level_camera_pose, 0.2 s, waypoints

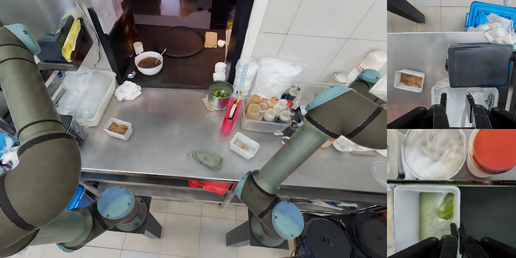R 821 870 654, 11 99 -2, -99 11 11, 4. L -609 551 499, 2 99 17, -100 0 9, 30. Camera 957, 2 84 55, 100 -2 0
R705718414511599498401511511004 L348638375502599517400500509030

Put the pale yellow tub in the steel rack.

R705718414511599498401511511030
